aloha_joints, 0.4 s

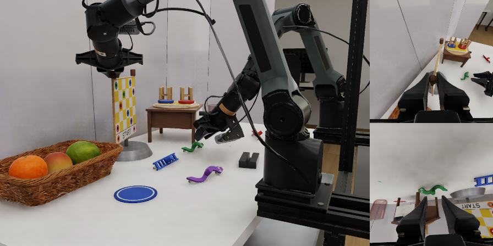R joints 58 123 -64 -72 47 -48, 331 -44 54, 67 -17 -72, 26 97 2, 33. L joints 3 114 -86 -69 52 97, 498 162 252, 49 -72 -50, -83 -56 -1, 16. Camera -123 877 282, 48 -86 -18, -87 -49 0
[0.049, 1.992, -1.508, -1.199, 0.914, 1.688, 0.16, 1.011, 2.154, -1.119, -1.249, 0.823, -0.833, 0.33]

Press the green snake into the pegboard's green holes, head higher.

[0.049, 1.992, -1.508, -1.199, 0.914, 1.688, 0.00, 0.946, 2.247, -1.163, -1.318, 0.791, -0.792, 0.32]
